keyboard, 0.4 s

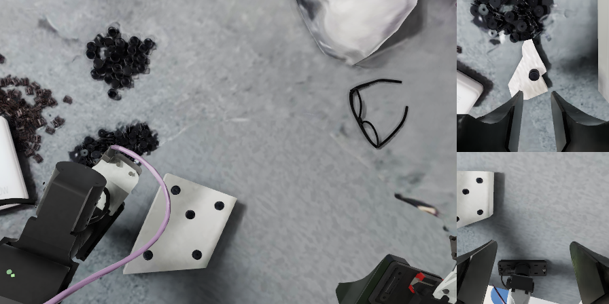R 314 432 -115, 15 88 46, 95 0 -31, 87. L -50 668 -21, 23 92 32, 82 0 -58, 33. Camera 749, 27 95 13, 96 -28 0

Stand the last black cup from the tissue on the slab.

L> f25 w5
